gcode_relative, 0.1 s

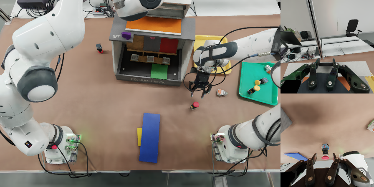R 243 -342 85, -69 10 -72, -15 -99 0, 60. L 625 -60 531, 84 -12 -52, -16 -99 -2, 51. Camera -88 16 1042, 35 1 -94, 0 -100 -1

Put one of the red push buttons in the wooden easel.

T1 G91 G1 X0.0 Y0.0 Z0.0 A0.0 B0.0 C0.0 S60.6
T2 G91 G1 X5.8 Y-0.6 Z-0.7 A0.0 B-0.3 C-0.2 S10.0
